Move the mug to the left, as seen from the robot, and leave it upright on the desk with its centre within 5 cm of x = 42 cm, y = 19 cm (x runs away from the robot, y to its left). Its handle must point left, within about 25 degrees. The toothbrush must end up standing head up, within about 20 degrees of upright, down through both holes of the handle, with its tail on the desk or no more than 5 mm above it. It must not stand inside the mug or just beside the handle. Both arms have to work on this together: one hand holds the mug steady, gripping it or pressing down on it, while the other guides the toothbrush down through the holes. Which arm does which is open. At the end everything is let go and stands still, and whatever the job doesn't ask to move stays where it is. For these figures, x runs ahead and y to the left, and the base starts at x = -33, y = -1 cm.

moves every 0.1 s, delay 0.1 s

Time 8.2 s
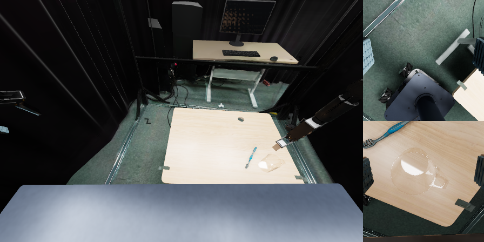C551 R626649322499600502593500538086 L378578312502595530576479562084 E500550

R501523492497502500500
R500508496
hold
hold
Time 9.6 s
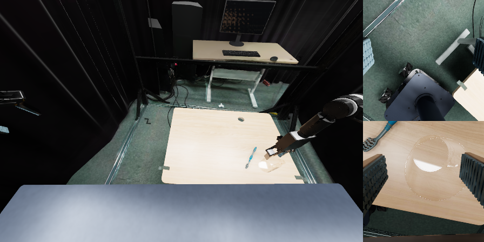C551 R621658316500600500599500514060 L378578312502595530576479562084 E500550

R494507495500506500490
R493509494500508500490
R493510494499508500490
R496512496499504500490
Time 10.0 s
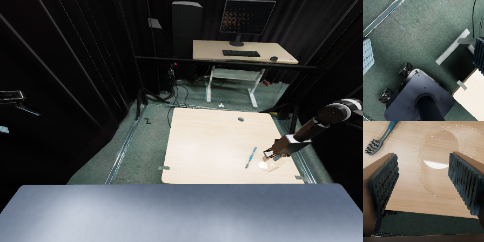C551 R618662314500600500600500503044 L378578312502595530576479562084 E500550

R498513498500500500490
R500514499500500500490
R500514499500500500490
R499508499500500500490
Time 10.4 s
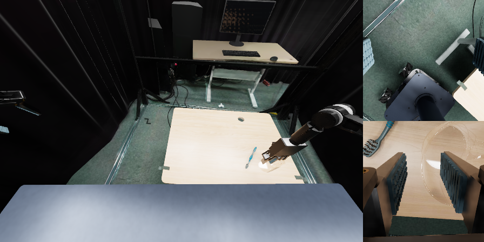C551 R617668313500600500600500503027 L378578312502595530576479562084 E500550

R500502499500500500490
R500500500500500500490
R500500500500500500490
R500500500500500500493
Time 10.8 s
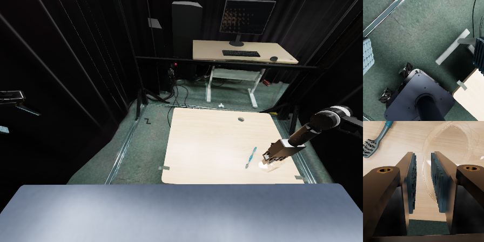C551 R617668313500600500600500503008 L378578312502595530576479562084 E500550

R500500500500500500495
R500500500500500500495
R500500500500500500495
R500500500500500500495
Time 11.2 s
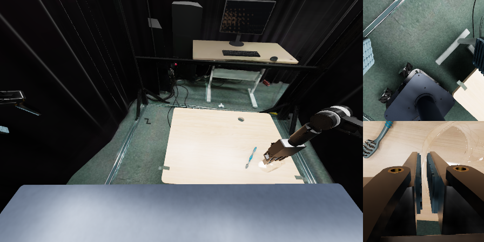C551 R617668313500600500600500503005 L378578312502595530576479562084 E500550

R500494500500500500505
R500489500
R500486501
R500487501
R500487501
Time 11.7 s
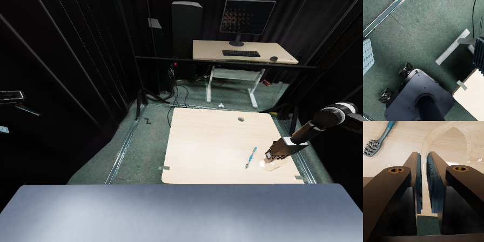C551 R617662314500600500600500502005 L378578312502595530576479562084 E500550

R500486500
R500486500
R500486501
R500486501
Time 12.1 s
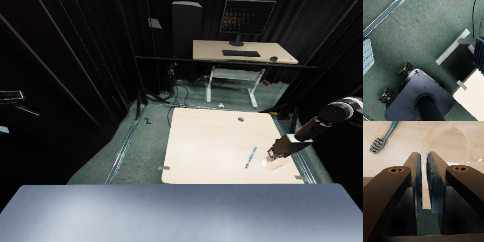C551 R617656313500600500600500502005 L378578312502595530576479562084 E500550

R500489500
R500495500
hold
hold
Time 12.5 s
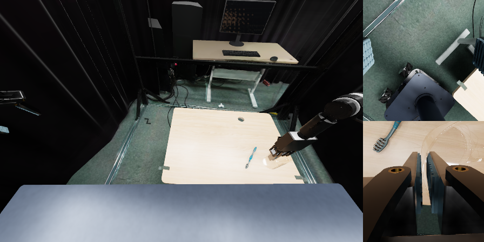C551 R617654313500600500600500502005 L378578312502595530576479562084 E500550

hold
R500500501
R499500502500498500500
R499501504500495500500
R498501507500493500500
R497501509500491500500
R496501510500489500500
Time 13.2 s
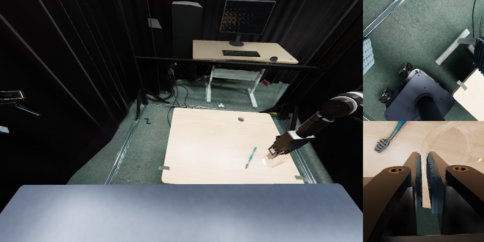C551 R616655316500600500599500513005 L378578312502595530576479562084 E500550

R495501512500487500500
R494502514500485500500
R493502516500484500500
R492502517500482500500
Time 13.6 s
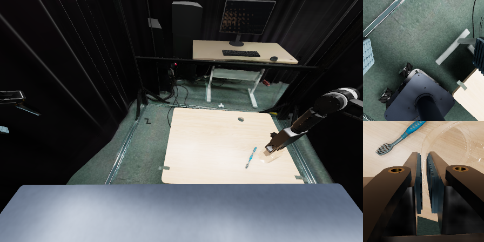C551 R614655322500600500594500535005 L378578312502595530576479562084 E500550

R490502518500480500500
R488502519500479500500
R487502520500479500500
R485502521500477500500
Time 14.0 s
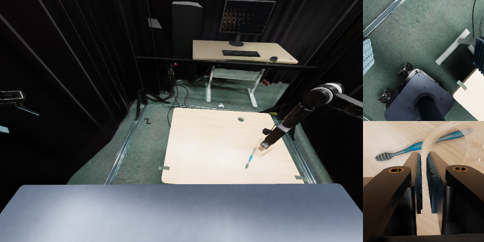C551 R610656330500600500577500564005 L378578312502595530576479562084 E500550

R483502521500476500500
R481502521500475500500
R479502521500474500500
R477502521500474500500
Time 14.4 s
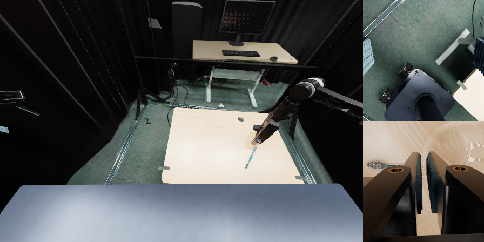C551 R602657339500600500546500589005 L378578312502595530576479562084 E500550

R476502521500474500500
R474502520500473501500
R472502519500473500500
R471502518500473500500
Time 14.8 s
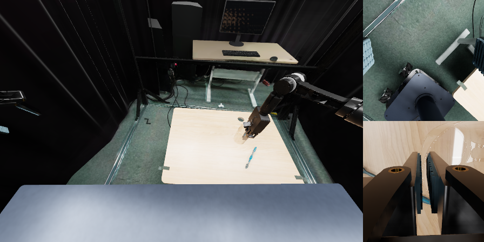C551 R591658348500600500506500600005 L378578313502595530576479562084 E500550

R470501516500472500500
R468501515500473500500
R468501514500473500500
R467501512500473500500
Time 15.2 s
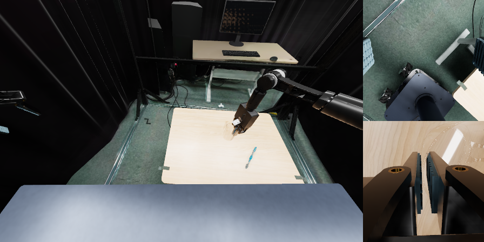C551 R578658355499600500463500593005 L378578312502595530576479562084 E500550

R467500511500474500500
R467500509500474500500
R467500508500475500500
R468500506500476500500
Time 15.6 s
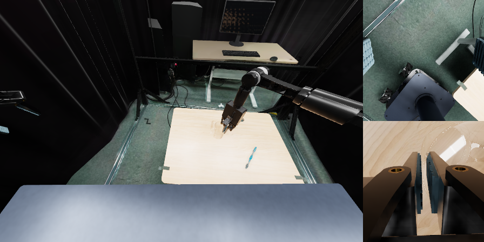C551 R565658359499600500429500570005 L378578312502595530576479562084 E500550

R468500505500477500500
R469500504500478500500
R470500502500479500500
R472499501500480500500
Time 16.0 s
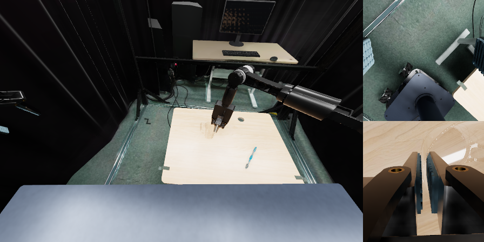C551 R552658361499600500409500541005 L378578312502595530576479562084 E500550

R474499500500481500500
R476499499500483500500
R478500499500485500500
R481500499500487500500
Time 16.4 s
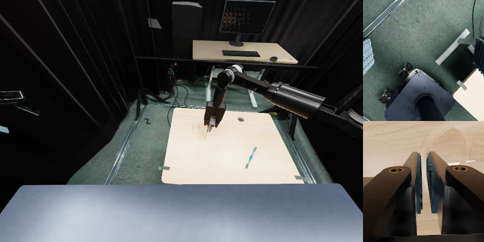C551 R542658361499600500401499515005 L378578312502595530576479562084 E500550

R483499499500489500500
R486500499500491500500
R489500498500493500500
R492500499500495500500
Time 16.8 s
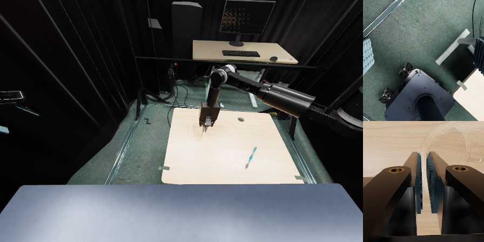C551 R536658360499600500400499501005 L378578312502595530576479562084 E500550

R496500500500497500500
hold
hold
hold
